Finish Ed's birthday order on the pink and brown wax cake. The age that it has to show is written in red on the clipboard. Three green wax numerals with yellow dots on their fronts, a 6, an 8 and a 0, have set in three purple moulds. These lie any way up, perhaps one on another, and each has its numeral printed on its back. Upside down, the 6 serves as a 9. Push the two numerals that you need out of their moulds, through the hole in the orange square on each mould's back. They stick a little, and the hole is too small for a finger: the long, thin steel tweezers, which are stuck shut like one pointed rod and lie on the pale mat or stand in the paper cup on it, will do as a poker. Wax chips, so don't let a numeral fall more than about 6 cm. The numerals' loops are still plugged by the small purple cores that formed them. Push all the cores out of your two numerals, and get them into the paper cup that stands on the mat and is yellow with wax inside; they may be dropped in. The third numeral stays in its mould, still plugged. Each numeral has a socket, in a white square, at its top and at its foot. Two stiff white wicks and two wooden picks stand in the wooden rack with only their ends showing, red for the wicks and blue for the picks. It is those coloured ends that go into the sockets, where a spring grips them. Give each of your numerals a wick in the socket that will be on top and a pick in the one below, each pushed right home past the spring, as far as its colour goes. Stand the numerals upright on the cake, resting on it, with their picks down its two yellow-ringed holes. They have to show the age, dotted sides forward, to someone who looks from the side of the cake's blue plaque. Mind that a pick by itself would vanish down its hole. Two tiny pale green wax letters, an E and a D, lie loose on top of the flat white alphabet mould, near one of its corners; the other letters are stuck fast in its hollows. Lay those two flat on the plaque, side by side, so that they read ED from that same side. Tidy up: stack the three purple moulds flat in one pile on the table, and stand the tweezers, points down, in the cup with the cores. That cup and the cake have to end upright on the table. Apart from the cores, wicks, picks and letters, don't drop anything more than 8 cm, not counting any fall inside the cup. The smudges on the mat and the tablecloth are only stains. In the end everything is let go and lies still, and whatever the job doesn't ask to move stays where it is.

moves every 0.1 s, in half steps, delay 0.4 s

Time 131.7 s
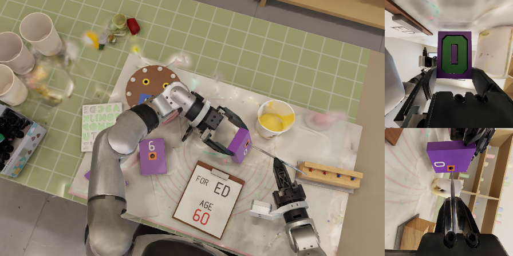C575 R540714289479520596480403516008e568680210 L522714298580531449553500585060e459681290

hold
L498500504
L498500504
L498500504
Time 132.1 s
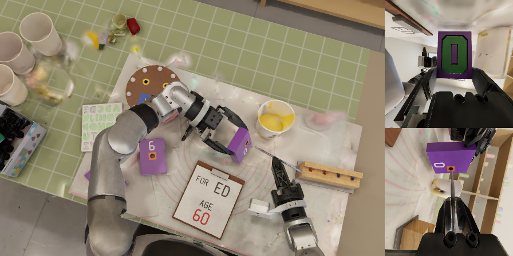C575 R539714289480520596480403516008e567681211 L521714298581531449553500585060e459681290

L499500505
R491502505 L499500505
R484506512
R479508515
R476508514
R486506508
R496502505
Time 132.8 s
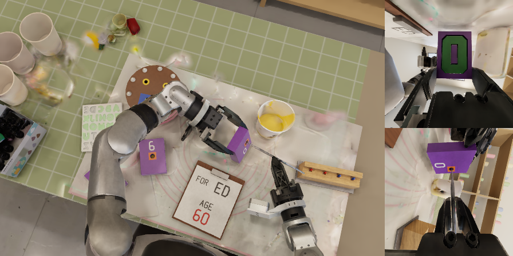C575 R537714290480520596480403516008e567683212 L521714298581531449553500585060e459681290

R512498493
R524494486
R531490482
R529490486
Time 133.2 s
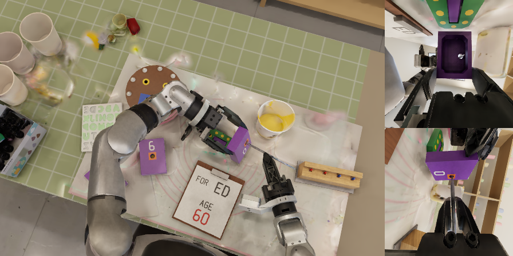C575 R535715292479520596480403516008e567685212 L521714298580531449553500585060e459681290

R523490489
R515492494
R516494495
R516494495
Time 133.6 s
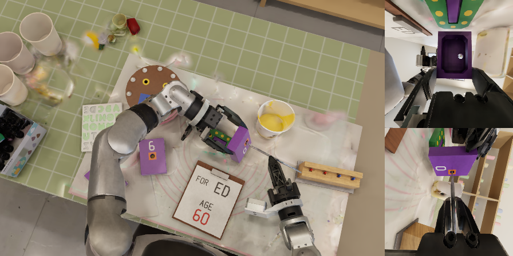C575 R539714289479520596479404516008e567682211 L521714298581531450553500585060e459681290

R518494492
R521496492
R519496493
R514498496
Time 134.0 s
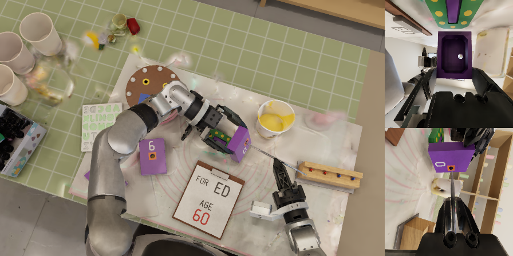C575 R540713288479520596479403515008e568679210 L521714298581531450553500585060e459681290

R511498498
R510500501
R510500501
R509500499
